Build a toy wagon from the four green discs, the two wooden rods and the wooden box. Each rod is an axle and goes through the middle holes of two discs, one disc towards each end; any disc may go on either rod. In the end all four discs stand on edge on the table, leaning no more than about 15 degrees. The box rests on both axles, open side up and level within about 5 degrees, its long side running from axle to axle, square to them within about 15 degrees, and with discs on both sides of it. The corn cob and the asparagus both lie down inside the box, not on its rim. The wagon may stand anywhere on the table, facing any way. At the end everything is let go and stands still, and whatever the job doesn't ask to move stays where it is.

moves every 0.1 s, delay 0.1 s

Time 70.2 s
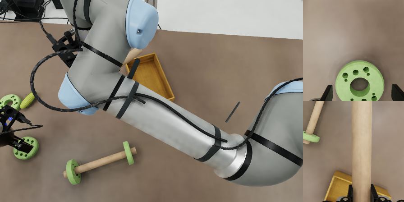C567 R471634330500600500434500575027 L383698287500600500588500452087

L507512516
L507514515
L504516510
L502518506
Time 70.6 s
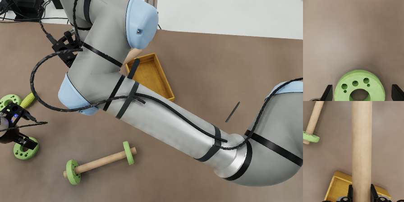C567 R471634330500600500434500575027 L385701291500600500588500452087

L499519500
L497520496
L496519493
L495517493
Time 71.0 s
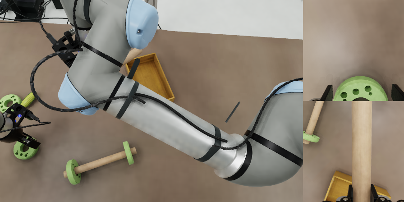C567 R471634330500600500434500575027 L385705291500600500588500452087

L495514493
L495511494
L496508496
L497506497
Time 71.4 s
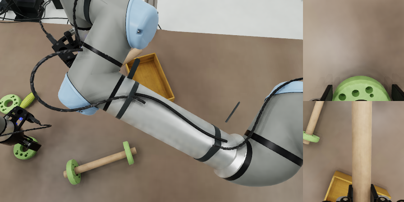C567 R471634330500600500434500575027 L385708290500600500588500452087

L497504498
L498503498
L498502499500500500474
L498502499500500500474
